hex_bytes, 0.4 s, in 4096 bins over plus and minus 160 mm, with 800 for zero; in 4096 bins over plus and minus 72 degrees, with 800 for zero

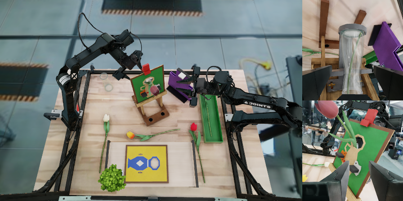R 128 750 426, -99 4 15, 14 -23 96, 27. L -79 821 532, 58 75 -32, 65 -19 73, 73. Camera 1040, 0 91 42, 100 0 0

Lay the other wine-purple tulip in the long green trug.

93F69CA8D74A9BB62AA6B800800800800800800190
